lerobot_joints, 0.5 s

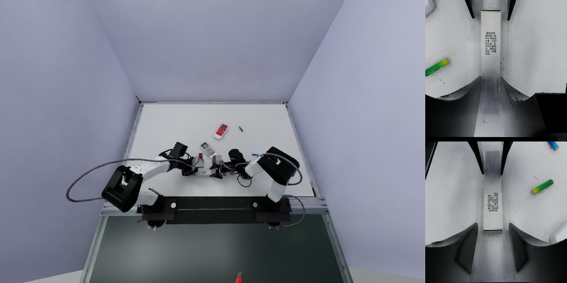R joints 44 102 26 48 -44 -20, 184 19 27, -2 94 -34, 100 2 0, 44. L joints -30 76 32 -19 37 50, 182 112 37, 1 -69 -73, -100 -2 0, 26. Camera -171 21 957, 52 -1 -85, -1 -100 1
{"right_j1.pos": 43.7, "right_j2.pos": 102.1, "right_j3.pos": 25.9, "right_j4.pos": 47.9, "right_j5.pos": -43.6, "right_j6.pos": -20.4, "right_grip.pos": 46, "left_j1.pos": -30.5, "left_j2.pos": 75.7, "left_j3.pos": 31.9, "left_j4.pos": -19.3, "left_j5.pos": 36.5, "left_j6.pos": 50.2, "left_grip.pos": 28}

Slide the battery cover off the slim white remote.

{"right_j1.pos": 43.3, "right_j2.pos": 104.5, "right_j3.pos": 24.6, "right_j4.pos": 52.1, "right_j5.pos": -44.0, "right_j6.pos": -20.7, "right_grip.pos": 46, "left_j1.pos": -30.5, "left_j2.pos": 75.7, "left_j3.pos": 31.9, "left_j4.pos": -19.3, "left_j5.pos": 36.4, "left_j6.pos": 50.2, "left_grip.pos": 0}
